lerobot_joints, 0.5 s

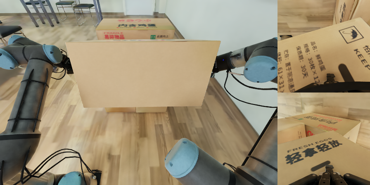R joints 45 -106 77 -67 -43 -141, 473 -354 602, 56 47 -68, -78 1 -63, 0. L joints 93 -86 64 -62 -148 98, 484 284 594, 0 -85 -52, 100 -2 2, 0. Camera -46 -5 973, 68 -2 -73, -3 -100 0
{"right_j1.pos": 45.4, "right_j2.pos": -106.2, "right_j3.pos": 77.2, "right_j4.pos": -66.7, "right_j5.pos": -43.2, "right_j6.pos": -141.4, "right_grip.pos": 0, "left_j1.pos": 93.1, "left_j2.pos": -85.9, "left_j3.pos": 63.9, "left_j4.pos": -62.5, "left_j5.pos": -148.4, "left_j6.pos": 98.1, "left_grip.pos": 0}

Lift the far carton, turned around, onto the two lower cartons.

{"right_j1.pos": 45.8, "right_j2.pos": -109.0, "right_j3.pos": 85.8, "right_j4.pos": -83.0, "right_j5.pos": -35.3, "right_j6.pos": -138.7, "right_grip.pos": 0, "left_j1.pos": 93.4, "left_j2.pos": -85.8, "left_j3.pos": 66.4, "left_j4.pos": -75.7, "left_j5.pos": -149.7, "left_j6.pos": 98.4, "left_grip.pos": 0}
